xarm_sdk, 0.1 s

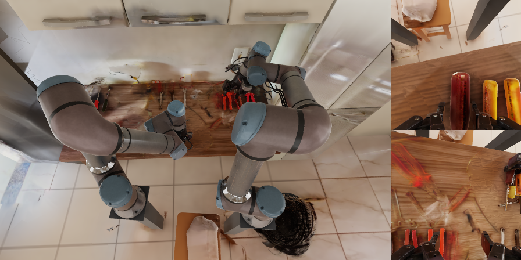R 551 -167 193, -3 30 -95, -9 95 30, 67. L 350 94 21, 1 0 -100, 12 99 0, 42. Camera -188 -22 1047, 51 3 -86, 6 -100 0
right.set_servo_cartesian([550.5, -167.2, 192.7, 162.7, -0.3, -174.3])
right.set_gripper_position(646)
left.set_servo_cartesian([350.0, 93.7, 20.8, 180.0, 0.7, 173.1])
left.set_gripper_position(405)

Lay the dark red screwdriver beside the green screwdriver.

right.set_servo_cartesian([542.0, -167.1, 201.9, 161.5, -0.2, -174.3])
right.set_gripper_position(641)
left.set_servo_cartesian([348.4, 95.7, 19.9, 180.0, 0.7, 173.1])
left.set_gripper_position(16)
